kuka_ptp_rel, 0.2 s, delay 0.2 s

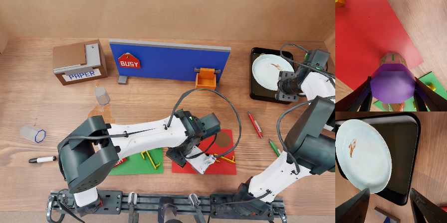R joints -26 106 77 -34 -8 73, 410 -432 108, 46 -8 -88, -88 12 -47, 56. L joints -63 108 75 -56 0 64, 155 -53 64, 1 -2 -100, -80 60 -2, 54. Camera -47 1 799, 45 0 -89, 1 -100 1

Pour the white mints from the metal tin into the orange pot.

R: PTP_REL {A1 0.23, A2 -1.86, A3 -2.17, A4 -3.70, A5 -4.11, A6 -14.98}
R: GRIP(89.8)
L: PTP_REL {A1 3.19, A2 -6.55, A3 2.03, A4 -1.98, A5 -0.27, A6 -0.19}
L: GRIP(13.4)
